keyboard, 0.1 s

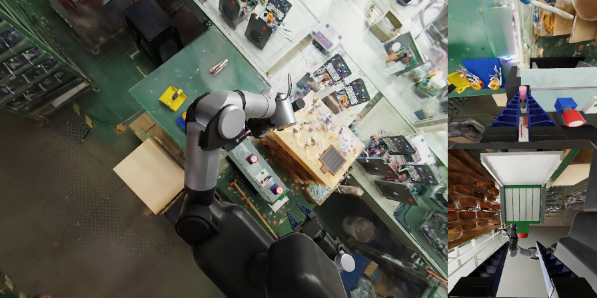R 451 797 -197, -61 24 76, -78 0 -63, 60. L 238 807 159, -9 99 -8, 63 0 -77, 14. Camera 1058, 15 98 10, 99 -16 0

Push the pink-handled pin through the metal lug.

L> a1 s1 x14
